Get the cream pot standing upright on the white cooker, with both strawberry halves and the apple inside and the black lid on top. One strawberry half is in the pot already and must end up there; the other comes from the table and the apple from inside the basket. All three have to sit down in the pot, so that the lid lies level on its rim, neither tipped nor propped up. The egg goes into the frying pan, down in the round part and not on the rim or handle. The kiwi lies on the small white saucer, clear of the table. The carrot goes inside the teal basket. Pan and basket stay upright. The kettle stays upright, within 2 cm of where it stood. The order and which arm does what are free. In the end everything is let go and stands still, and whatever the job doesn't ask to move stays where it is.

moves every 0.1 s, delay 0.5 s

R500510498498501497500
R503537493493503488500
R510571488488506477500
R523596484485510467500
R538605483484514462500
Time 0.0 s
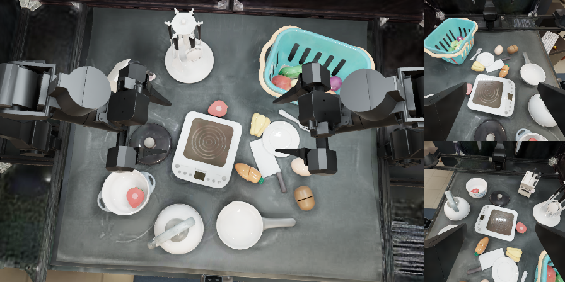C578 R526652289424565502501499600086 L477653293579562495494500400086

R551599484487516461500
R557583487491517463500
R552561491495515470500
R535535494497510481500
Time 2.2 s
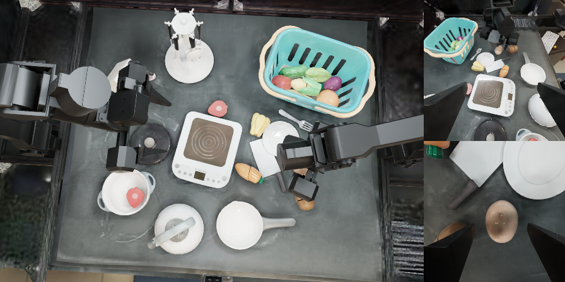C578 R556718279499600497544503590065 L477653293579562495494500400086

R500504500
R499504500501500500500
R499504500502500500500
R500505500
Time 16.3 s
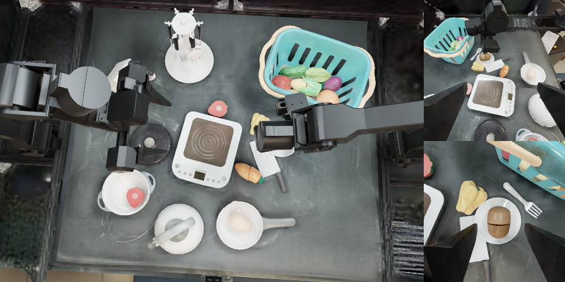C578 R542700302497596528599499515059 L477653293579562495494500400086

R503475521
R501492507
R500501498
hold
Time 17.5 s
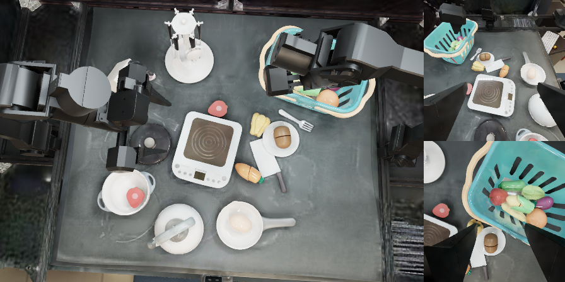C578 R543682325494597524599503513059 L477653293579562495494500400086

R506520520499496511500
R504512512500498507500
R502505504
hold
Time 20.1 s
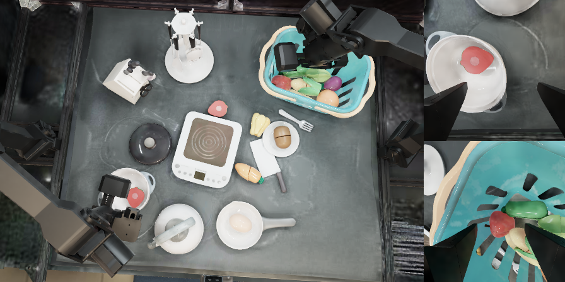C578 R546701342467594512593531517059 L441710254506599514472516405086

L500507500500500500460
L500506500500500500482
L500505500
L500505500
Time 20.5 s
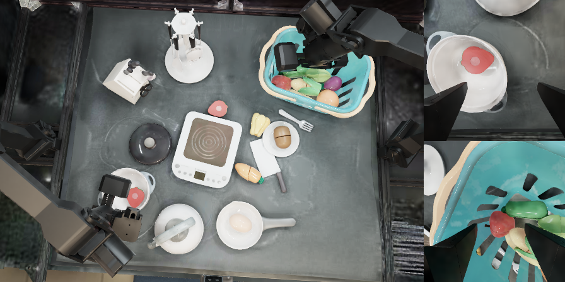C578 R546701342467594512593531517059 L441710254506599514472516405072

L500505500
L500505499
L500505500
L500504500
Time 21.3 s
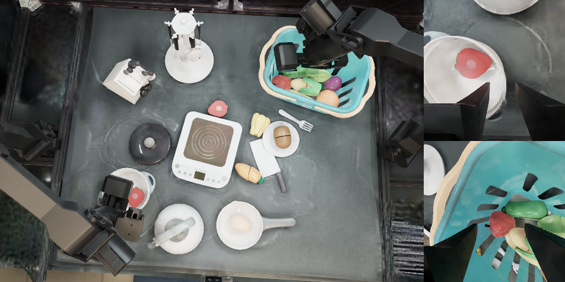C578 R546701342467594512593531517059 L441715253506599514472516405031

L499503500
L500502500
hold
hold
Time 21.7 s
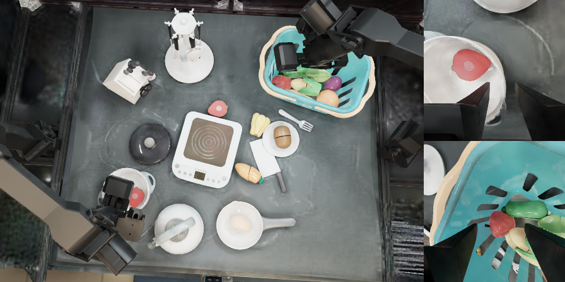C578 R546701342467594512593531517059 L441716253506599514472516405031

hold
hold
L500500500500499500469
L500500500500499500469
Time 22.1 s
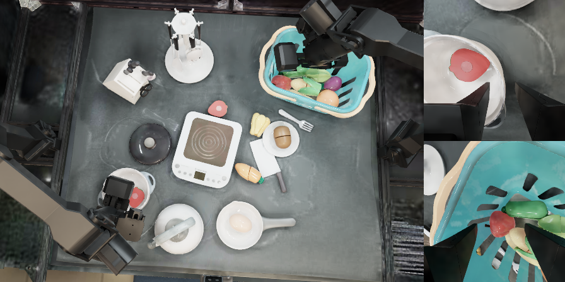C578 R546701342467594512593531517059 L441717253506599515472516405031

L500500500500500500483
hold
hold
hold
L499490500
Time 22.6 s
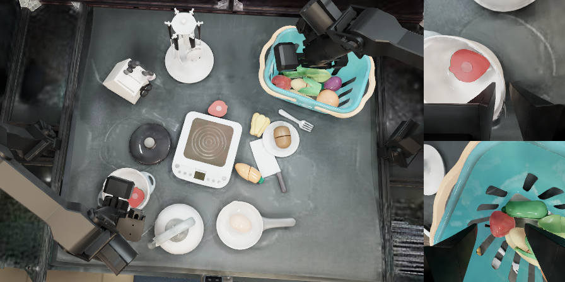C578 R546701342467594512593531517059 L441717253506599515472516405004

L500480500
L512467508500507499496
L524461517500513499496
L518474513500510500496
L505490504500503500496
L499500499
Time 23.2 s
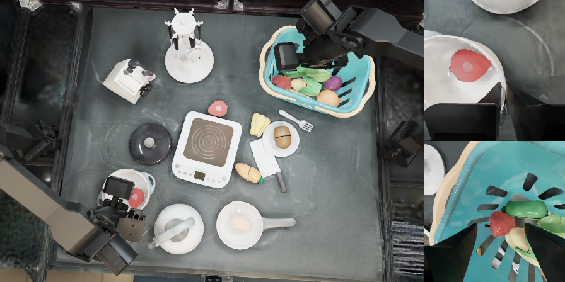C578 R546701342467594512593531517059 L441714253506599515472516405004

hold
hold
L507499501
L524498506
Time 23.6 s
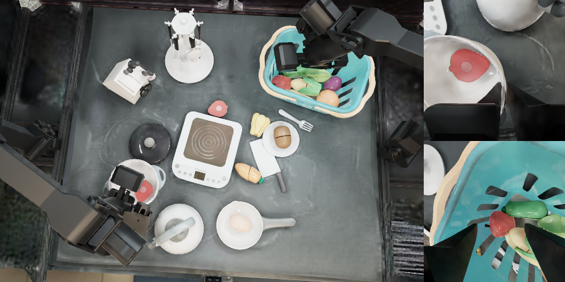C578 R546701342467594512593531517059 L448704257508599513462515409004

L546496514
L563496526
L572498539
L572501550501501499496
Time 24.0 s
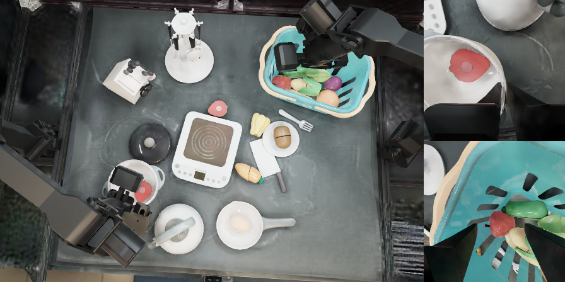C578 R546701342467594512593531517059 L448704257508599513463515409004

L562503555
L548504550
L528503533
L511501514
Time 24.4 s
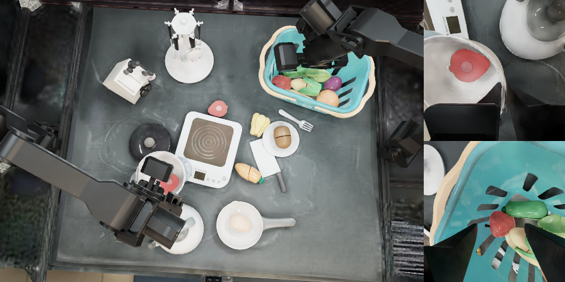C578 R546701342467594512593531517059 L471703266508599513463515408004

L502500502
hold
hold
hold
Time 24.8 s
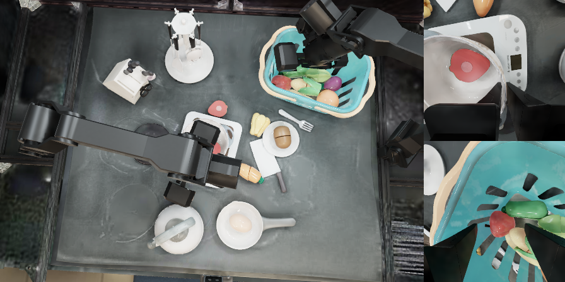C578 R546701342467594512593531517059 L491705286508599513462515409004

hold
L500501500
L500503500
L500505500
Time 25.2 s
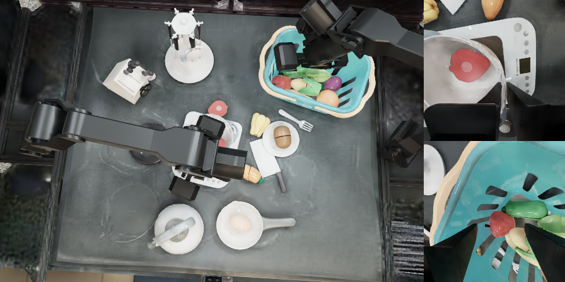C578 R546701342467594512593531517059 L491705286508599513462515409004

L500504500501500499496
L500505500
L501504500
L500504500
L500505500
L501503500
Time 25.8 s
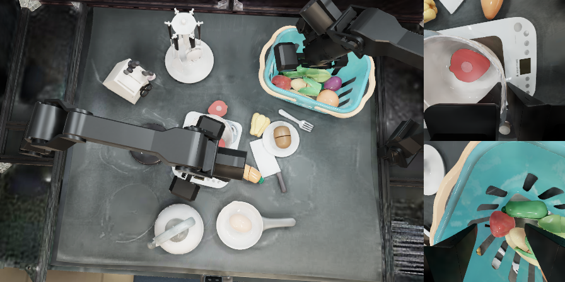C578 R546701342467594512593531517059 L491707286508599513462515409004

hold
hold
hold
hold
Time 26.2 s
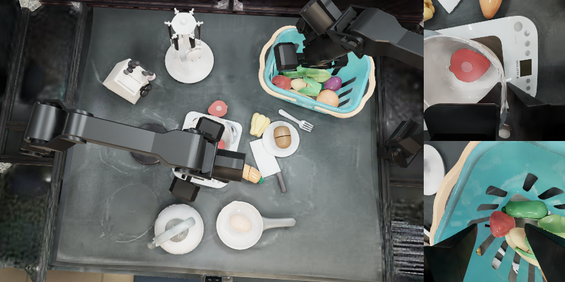C578 R546701342467594512593531517059 L491709286509599513462516409004

hold
L500499501500500500540
L499500501500500501540
L500499501500500500537
L500499500500500500515
L500485499
L499472499
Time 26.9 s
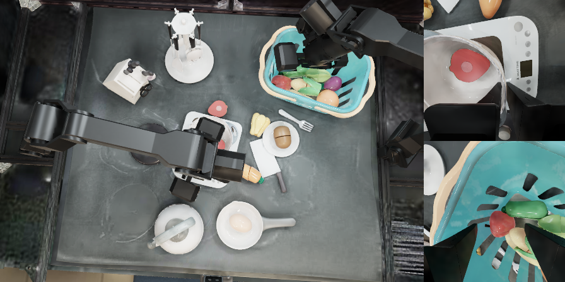C578 R546701342467594512593531517059 L491709286509599513462516409011

L499479499
L498493500
hold
hold
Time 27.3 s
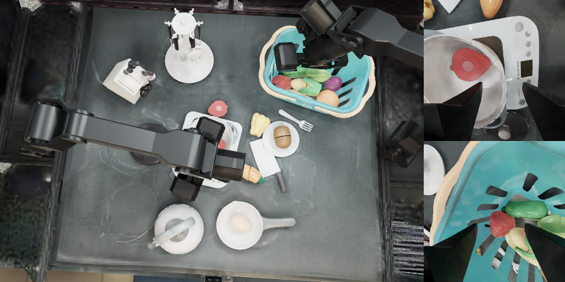C578 R546701342467594512593531517059 L492707286509599513462516409048

hold
L499499501500499499500
L494498503499495498500
L489495506499490496500
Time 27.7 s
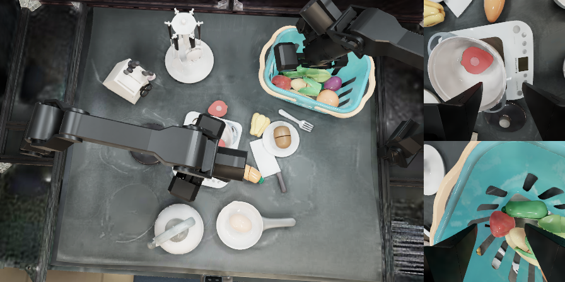C578 R546701342467594512593531517059 L492701286509599513462516409048

L484493509498486495500
L478493510497483493500
L474494513497480492500
L470496513496478491500
L467498513495477491500
L466502513495477491500
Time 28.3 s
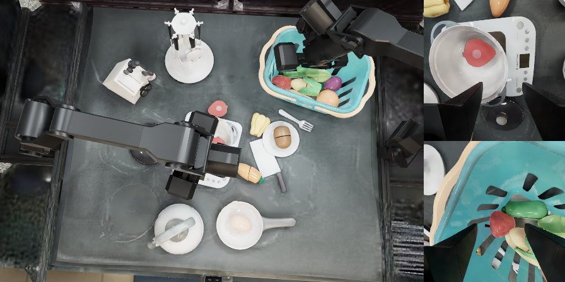C578 R546701342467594512593531517059 L487700288511598514473516405048

L466506512495477491500
L468508511495479491500
L471509510495481492500
L476508507496485493500
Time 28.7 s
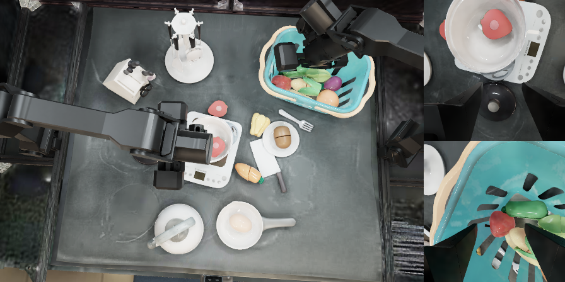C578 R546701342467594512593531517059 L475697293519597514504513401048

L482508505497489495500
L489506503498493498500
L495502502499497499500
hold
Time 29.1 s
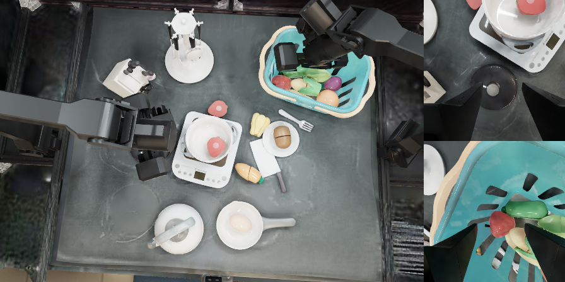C578 R546701342467594512593531517059 L461700298526595515534505406048

hold
hold
hold
R499508500
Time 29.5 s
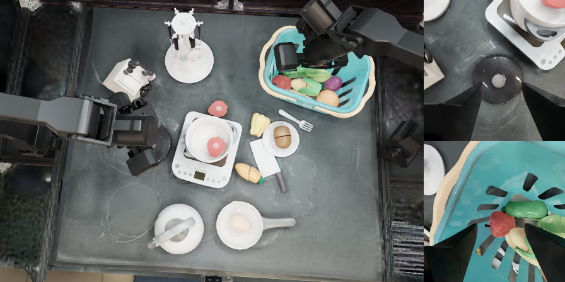C578 R546701342467594512593531517059 L456702300529594515545501411048

R498526501
R498539500500499501500
R499534499
R500517499
R500504500
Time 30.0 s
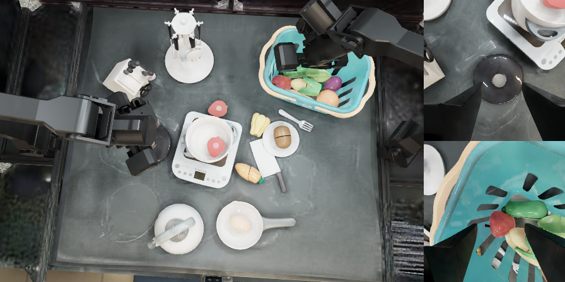C578 R546702342467594512593531518059 L456702300529594515545501411048

hold
hold
hold
hold
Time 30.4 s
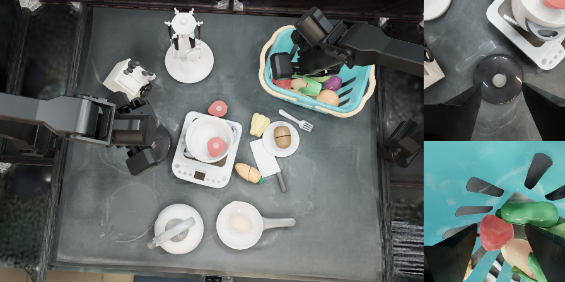C578 R545713342466593512593532518059 L456702300529594515545500411048

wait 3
R499501497
R499501496500500501500
R499501495499500502500
R499501495499499503500
R499501495499499503500
R499502495
R499502495500500502500
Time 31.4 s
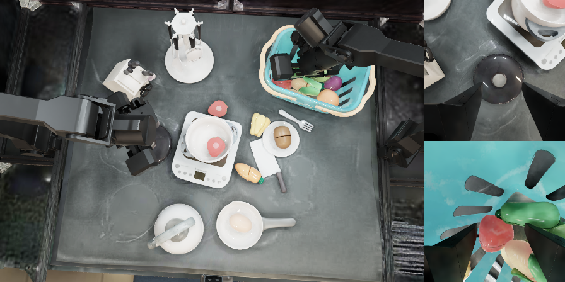C578 R545714341465593512593532519059 L456702300529594515545501411048

R500502495
R500503498499499501500
R499503500499499501500
R498504500499499502500
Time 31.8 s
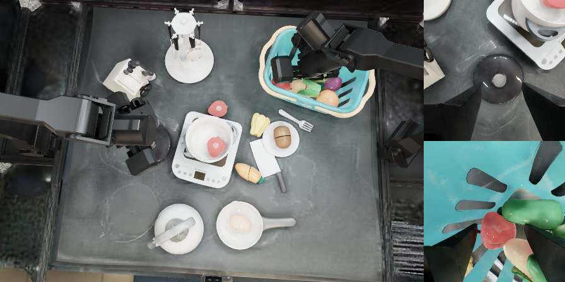C578 R545714339462592511591536519059 L456702300529594515545501411048

R500500500500500500500
R500500500500500500500
R499500501
hold
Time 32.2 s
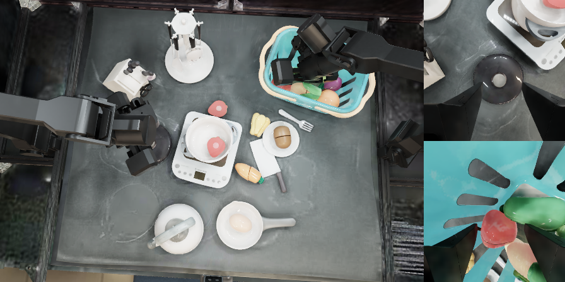C578 R544714338459591509590539520059 L456702300529594515545501411048

hold
hold
R501498500
R501497500
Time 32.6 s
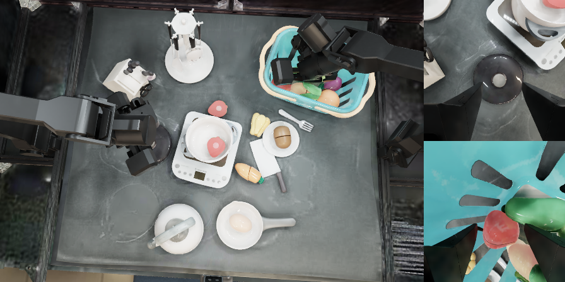C578 R543714338458590509590540520059 L456702300529594515545501411048

R502498499497500499500
R503499498495501498500
R503501497494501498500
R501500498496501499500
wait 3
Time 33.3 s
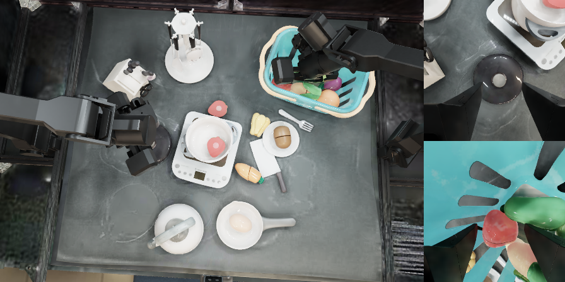C578 R544714338460591506590539518059 L456702300529594515545501411048

hold
hold
hold
hold
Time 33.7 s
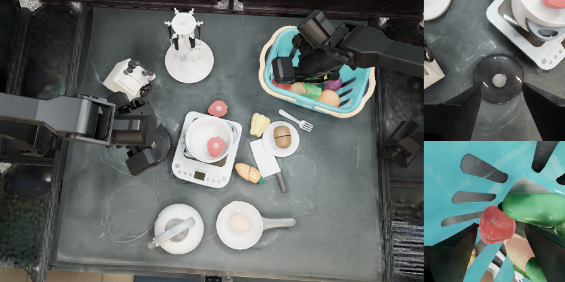C578 R545714337461592503591538516059 L456702300529594515545501411048

R499501500499501500500
R497502498497502501500
R498503499
R498503500
R498504500
R498504500
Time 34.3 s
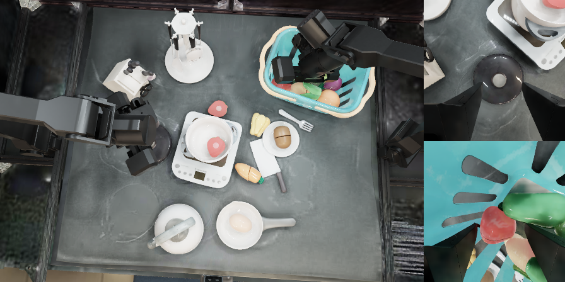C578 R545714337461592503591538516059 L456702300529594515545501411048

R498505501
R498504500
R498504499
R499504499
